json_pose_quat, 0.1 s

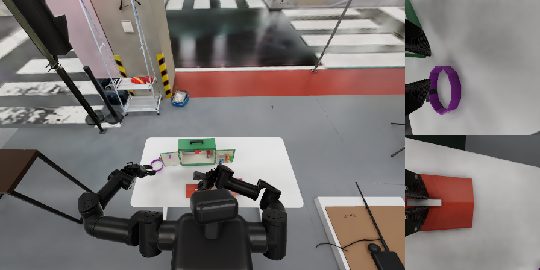R 361 77 37, -2 47 -88, 100 5 0, 10. L 493 412 71, 49 -41 -77, 63 77 0, 37. Camera -114 14 1263, 62 3 -79, 2 -100 -2
{"right": {"position": [0.361, 0.077, 0.037], "rotation": [0.176, -0.667, -0.704, -0.167], "gripper": 0.010}, "left": {"position": [0.493, 0.412, 0.071], "rotation": [0.320, 0.316, 0.885, -0.117], "gripper": 0.037}}

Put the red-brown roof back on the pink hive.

{"right": {"position": [0.360, 0.074, 0.081], "rotation": [0.176, -0.669, -0.703, -0.165], "gripper": 0.000}, "left": {"rotation": [0.320, 0.316, 0.885, -0.116]}}
